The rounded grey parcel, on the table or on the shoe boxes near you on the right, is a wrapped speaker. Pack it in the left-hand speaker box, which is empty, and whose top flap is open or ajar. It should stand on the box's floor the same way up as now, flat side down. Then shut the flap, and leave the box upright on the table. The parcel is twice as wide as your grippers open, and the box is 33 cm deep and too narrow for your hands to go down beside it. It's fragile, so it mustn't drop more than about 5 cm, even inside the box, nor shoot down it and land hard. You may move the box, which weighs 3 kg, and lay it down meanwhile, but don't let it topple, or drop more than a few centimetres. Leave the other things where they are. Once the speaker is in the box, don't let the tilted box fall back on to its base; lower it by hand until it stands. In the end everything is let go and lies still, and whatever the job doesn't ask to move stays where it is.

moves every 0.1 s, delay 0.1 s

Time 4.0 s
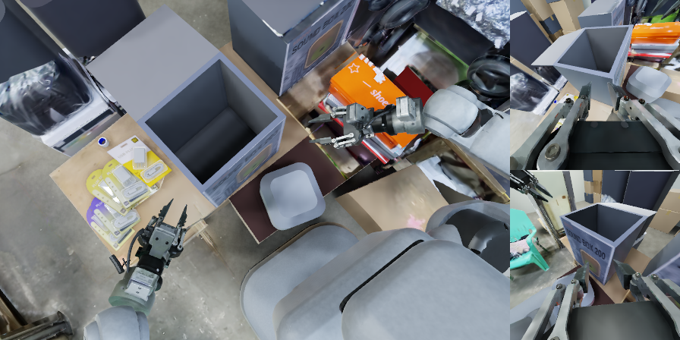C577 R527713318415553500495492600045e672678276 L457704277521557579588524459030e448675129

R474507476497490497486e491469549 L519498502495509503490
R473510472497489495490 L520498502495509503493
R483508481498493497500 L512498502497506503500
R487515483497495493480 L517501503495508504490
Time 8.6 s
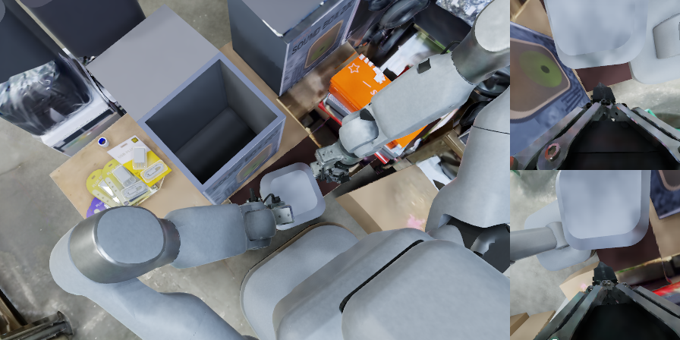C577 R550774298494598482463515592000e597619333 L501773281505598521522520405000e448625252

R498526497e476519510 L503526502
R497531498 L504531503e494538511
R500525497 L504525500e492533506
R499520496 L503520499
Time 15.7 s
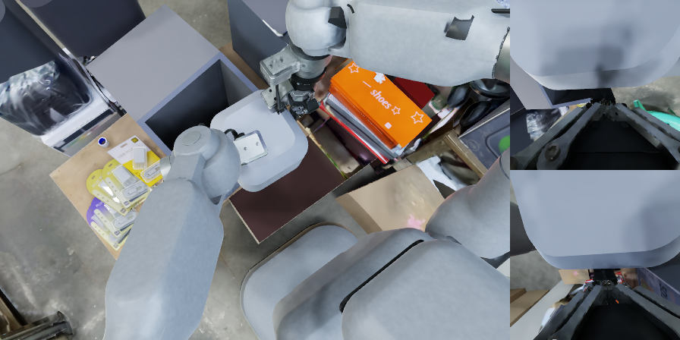C577 R517697321499598481444515582000e589580296 L479696298500598522542520411000e466580203

R466498515499494502500e484518529 L484497518501496499500
R464498512497494503500 L484497518501496499500
R463498514498494502500 L482497519501495499500
R466498513499495502500 L484497518501496498500
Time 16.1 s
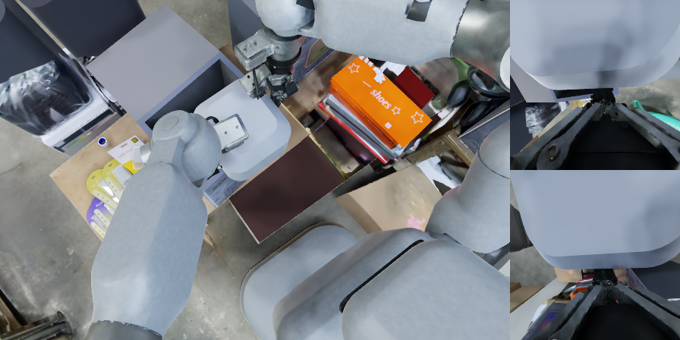C577 R506697329500598481438515577000e580586305 L470696304498598522549520415000e465581207

R466498512499494502500e479519521 L485497518501496498500
R465498514498494501500e478524523 L484497520502496499500
R469499508497496502500 L488497516502497499500
R470499508498495502500 L489497516501497499500
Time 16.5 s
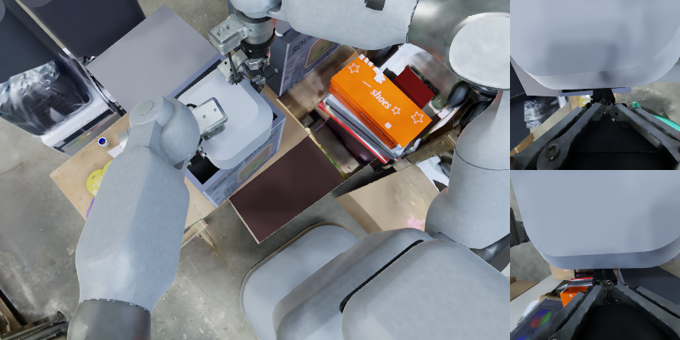C577 R496697337502598481434515573000e571593311 L462696309497597522554520418000e463583211

R469498509499494502500 L487497518501497499500
R469498509499495502500 L488496517501497499500
R474499505498496502500e483519512 L492496514501498499500
R481500500498497501500e492515511 L498498511
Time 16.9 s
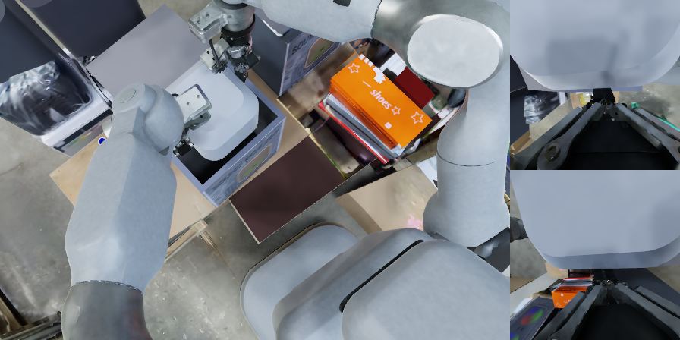C577 R488697343503598482429515569000e564598314 L456696314496598522558520421000e462584215

R486500494498499502500 L501499508
R490507491498499502500 L504507506
R492513491498499502500 L506513506
R494522489497499501500 L508521504
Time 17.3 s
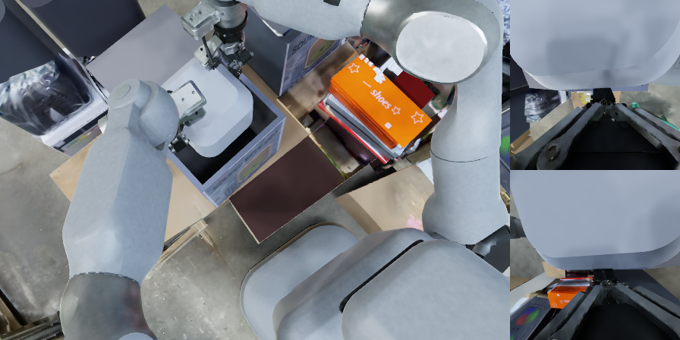C577 R486701344502598482429514569000e562603317 L453700315495597522559520422000e461586217

R495523489497499501500 L509522504
R495517489497499501500e502511510 L510517504
R495513490e503511510 L510513505
R493511490498499502500 L509511505
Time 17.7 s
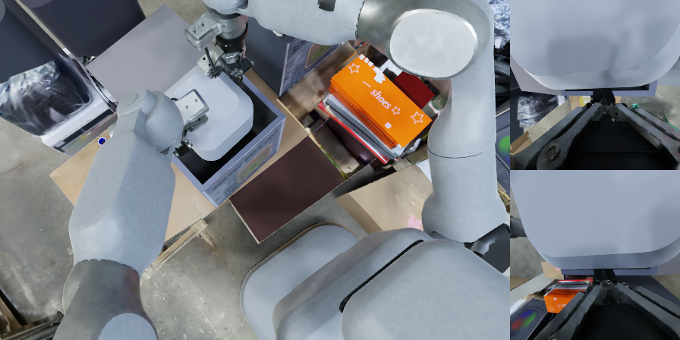C577 R486709344503598482429515569000e562606320 L454707315495598522559520422000e458588220

R493510489 L509510504e493506503
R493508489498499501500 L509507504e493505502
R493506490497499501500 L509505505
R494503490498499502500e502506505 L509501506
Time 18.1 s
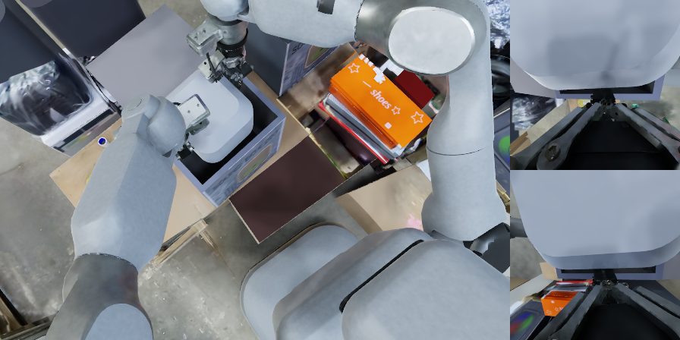C577 R486712344503598482429515569000e562607321 L454711314496598521559520422000e457590221

R493503490e503506505 L509502506
R493504490497499502500 L509503506502501498500
R493506490497499501500 L509504506
R493503490 L509502505
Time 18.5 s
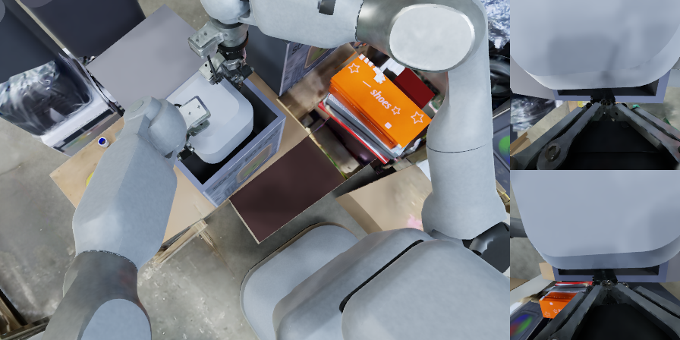C577 R486715344503598481429515569000e563609323 L454713314496598521559520422000e456591222

R493499491 L509499506
R493498491 L509497506
R493498491 L509497506
R493498491 L508496506
R493498490 L508496506
R493497490 L509496506
R493497491 L509496506
R493498490 L508496506
R493498490 L508496506
R493497490 L509496506
R493497490 L509496506
R493498490 L508496506
R493498490 L508496506
R494501490 L509500506
R494504491 L509504506
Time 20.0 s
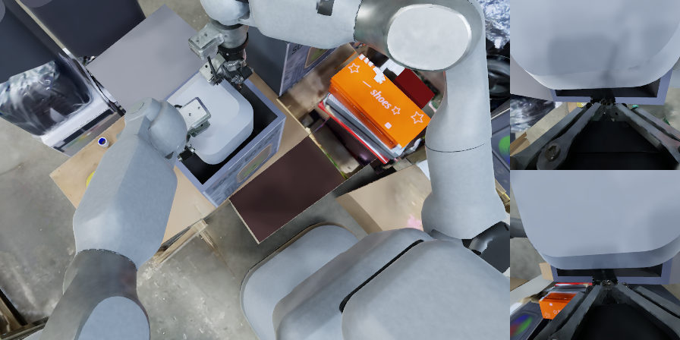C577 R486716344502598482429514569000e562610323 L454714315496598522559520422000e455592223

R494513490499498501500 L510512505501501499500
R495520489 L510519504
R496525488499498499500 L511524503500501500500
R496527488 L511526504
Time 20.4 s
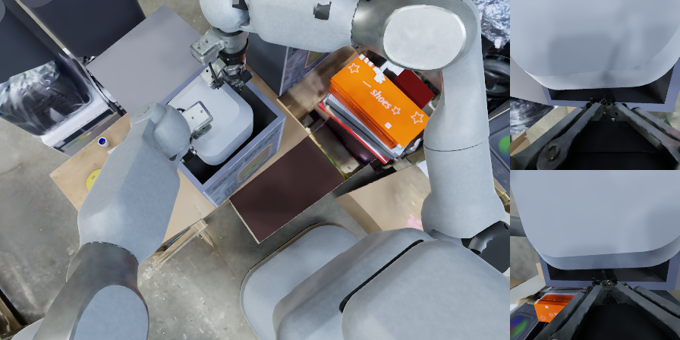C577 R486724344503599484428514568000e561613325 L454723314494598521560520422000e454595227

R495528489499498499500e495518509 L511525504500500500500
R495527488e496519510 L510524504
R493525486499498500500 L509523504499501501500
R494522488500498499500 L508522504498501501500
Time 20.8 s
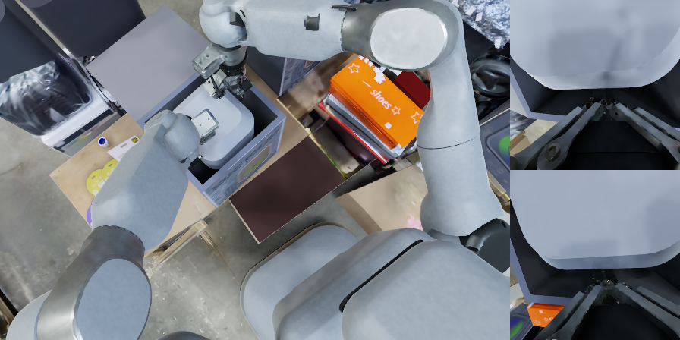C577 R487734345506599486428514568000e559618327 L455732314492598519560520423000e454598233

R494521488501498497500 L507521505497500502500
R495522489501499497500 L506520507498500502500
R495521490501498497500e492516504 L507517508499501502500e499514517
R495518490501498498500e494517505 L508515508499500501500e498514514
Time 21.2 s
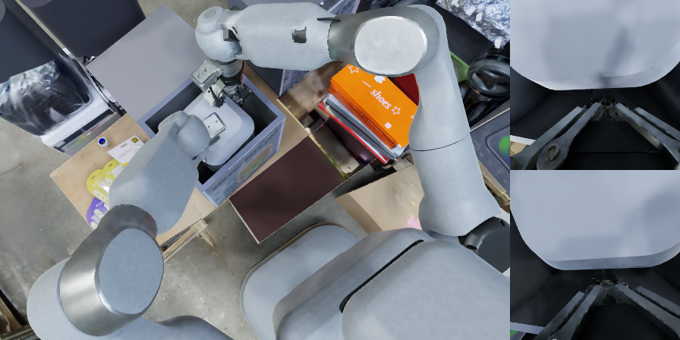C577 R488742345511599491428515568000e555622327 L454741313487598513560518422000e454603240

R493515489500499499500 L507513507499500501500
R494512490 L508511508
R494512490500499499500 L508510508500501500500
R495513490 L508510508
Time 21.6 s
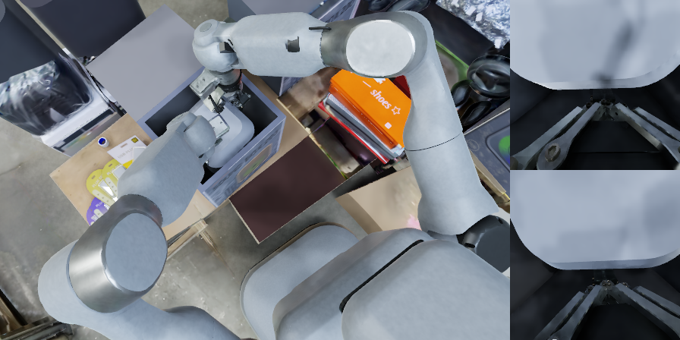C577 R488748345514599494428514568000e553627328 L454747312484598510561517423000e454607245

R494517490499498500500e495515504 L507514509500501500500
R494519490499499500500e497518505 L507517509
R493522487 L507520508
R493522487498499500500 L507521507501501500500
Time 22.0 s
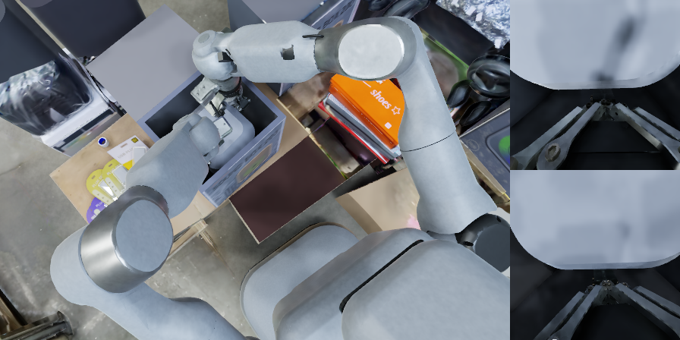C577 R488756346515599496428514568000e551632329 L454754312483598508561517422000e454612249

R493522488 L508521508
R493522488 L508520508
R494523488e499521505 L508519510e492519507
R494523488e500522506 L509519510502501498500e492520506
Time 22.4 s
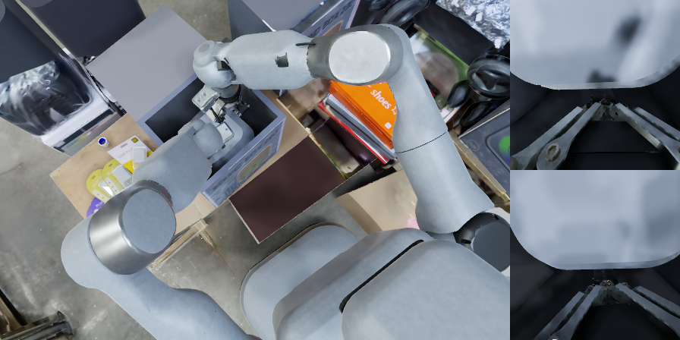C577 R488764346517599497427514567000e549638330 L454763312482598507560517422000e453618253

R493521487497500502500 L510518509502500498500
R493519489497500502500 L510516510502501498500
R493514489497500501500 L510513510502501498500
R493512489 L509511510502501498500
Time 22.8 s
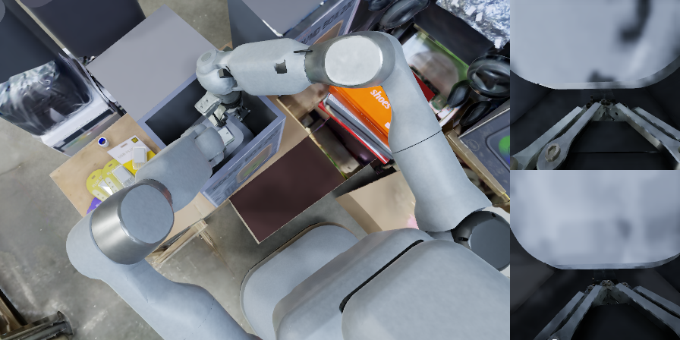C577 R488773346516599496428515568000e549645331 L454771312482598507561517423000e451625255

R493510488 L508508509502501498500
R493509489e501512502 L508507509502501498500
R494507489e502511503 L507505509
R493505488497500502500 L506503508
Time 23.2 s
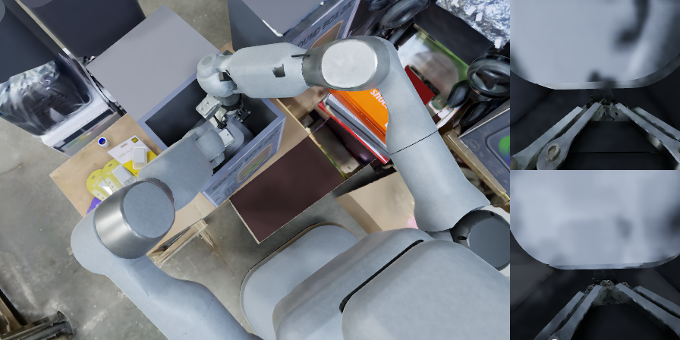C577 R488776346517599496428515568000e549648332 L454774312483598507562516423000e451628256

R495502491498500501500 L505501507502501500500
R496500493 L504499506e497504499
R497500494499500500500 L504499504500501500500e497503499
R498500495500500500500 L504499502
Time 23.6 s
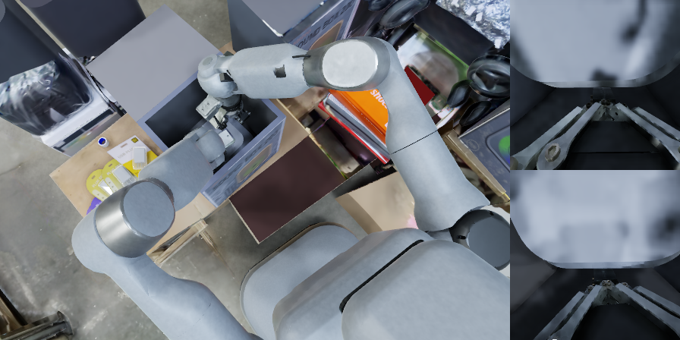C577 R487776345516599496428515568000e549649332 L454774314482598508561518422000e451629256

R500500497 L500501499499499501500
R501500498501500499500e502505502 L499502497
R502501499e502506502 L500501498
R501502498 L499501499499500500500
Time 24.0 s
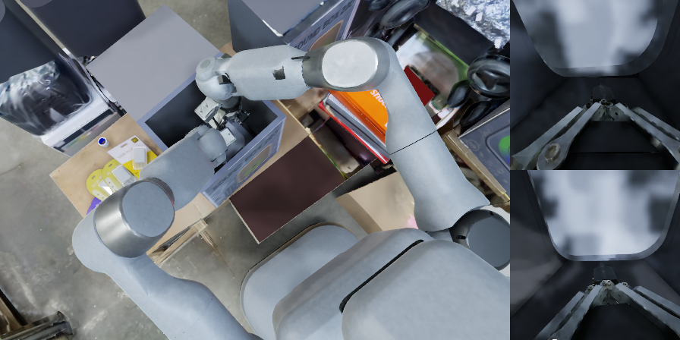C577 R487776345517599498428514568000e549650332 L454774313481598507561518423000e451629257

R502502499500500499500 L499501498498500501500
R502501500 L498501498
R502501501 L499501498
R503501501501500499500 L499501497499499501500
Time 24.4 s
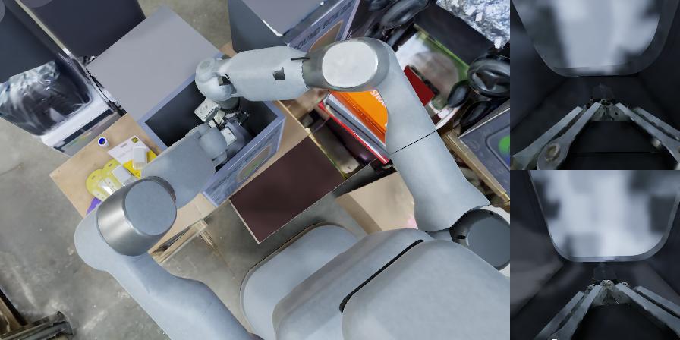C577 R488776345518598498428514568000e549650332 L453774313480598506561517423000e451629257

R503501501 L499501497
R502501501501500498500 L499501498
R502501501 L499501498499500501500
R502501501e503505502 L498501497e505499503
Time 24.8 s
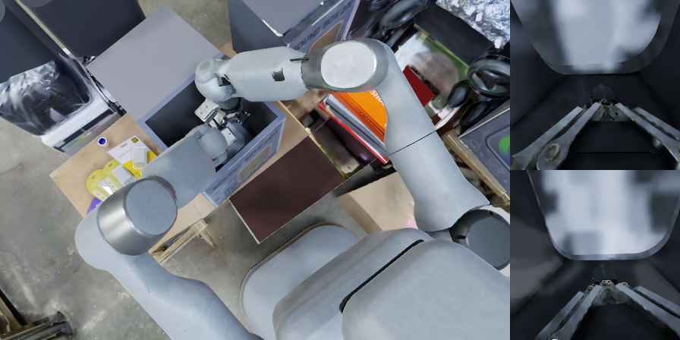C577 R488776346519598499428515567000e549650332 L453775312479598504561517423000e452629257

R503501502e505505503 L499501498
R501501499 L498501498
R501501500 L499500499499500500500
R502500501 L499500498
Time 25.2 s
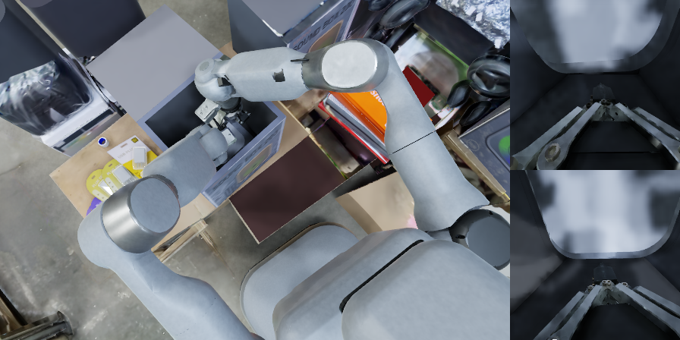C577 R489776346520598499428515568000e549651332 L453775311478598504561516423000e452629258

R503500500 L498500499
R502500500500501499500 L498500498
R501501500
hold
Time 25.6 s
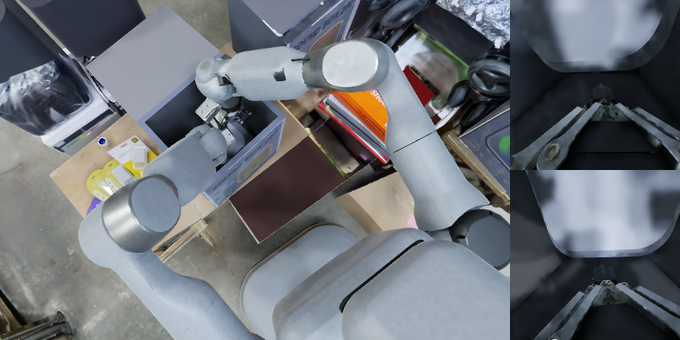C577 R489776346520598499428515568000e549651332 L452775311478598503561516423000e453629258

hold
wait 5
R500494500 L500493501
R500488499 L501487501
R498480499 L501479502
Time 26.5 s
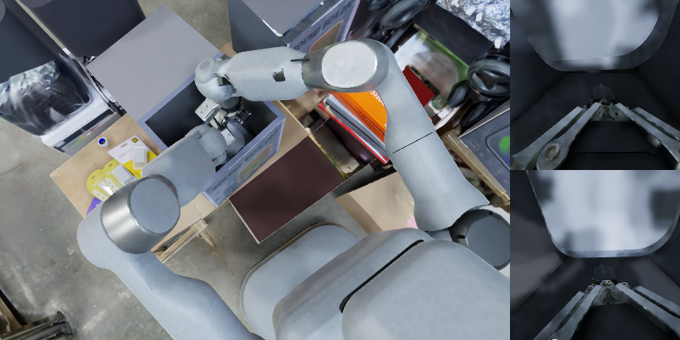C577 R490774346521598499429516568000e550649332 L452772311478598503561516423000e453626257

R497476500500500502500 L503476502
R496474499 L503474503502500499500
R497474499499500502500 L503474503
R497474498 L504474502501500498500
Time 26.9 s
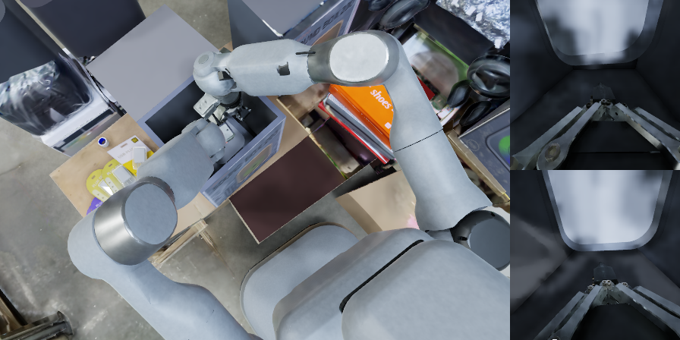C577 R489766346519598499428515568000e552644333 L452763311479598504561517423000e453620253

R497474499498500502500 L505474503501501498500
R497474498 L503474503502501498500
R497474499498501502500 L503474503
R496474498 L503473503502500499500
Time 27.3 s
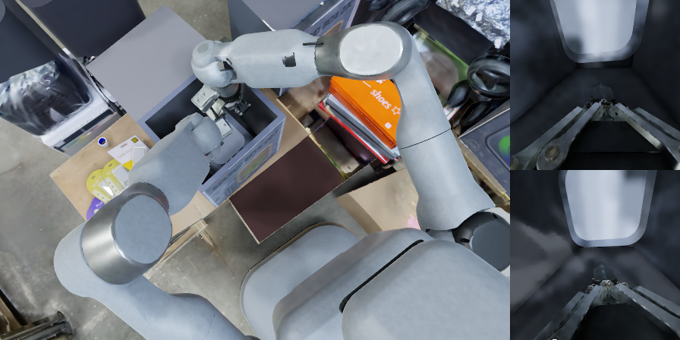C577 R489757345518598496428516568000e554638333 L453753312481598506561516423000e454612248

R497474499499500502500e505479497 L503472503502501498500
R497473498499500503500e505478496 L503472502e508479487
R499473502 L502472503502500499500e510479488
R499473501499500501500 L501471502
